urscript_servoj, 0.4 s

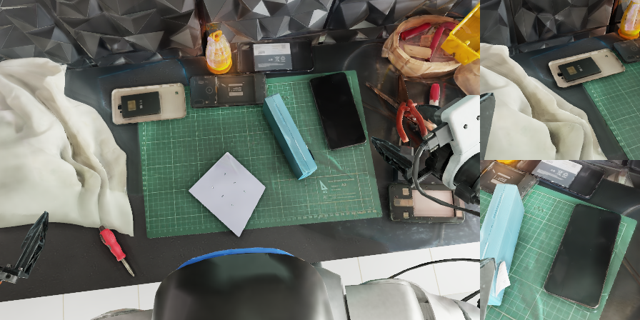R joints 20 -62 -64 -37 76 72 28, 229 -243 192, 74 38 -55, 43 -90 -4, 82. L joints 15 46 93 -44 -36 80 -79, 164 286 226, 89 -34 -29, -35 -94 2, 82. Camera 95 3 685, 22 -3 -98, -11 -99 0
servoj([0.3406, -1.0853, -1.1113, -0.6469, 1.3257, 1.2485, 0.4801]) # right
rq_move(0) # right
servoj([0.2643, 0.8004, 1.6168, -0.7706, -0.6342, 1.4028, -1.3781]) # left
rq_move(0) # left

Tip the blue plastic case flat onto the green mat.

servoj([0.0931, -1.0904, -0.6512, -0.6942, 1.4796, 1.1023, 0.0466]) # right
